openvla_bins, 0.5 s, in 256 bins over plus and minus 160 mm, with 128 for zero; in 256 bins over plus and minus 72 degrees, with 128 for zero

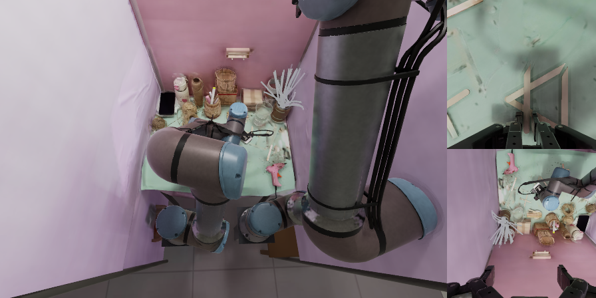R 213 -311 463, -4 -5 100, -100 0 -4, 88. L 55 -23 1104, -3 44 90, -72 61 -32, 16. Camera 999, 2 -44 -90

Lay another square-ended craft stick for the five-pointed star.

128 128 128 128 128 128 255 132 116 115 128 127 125 51
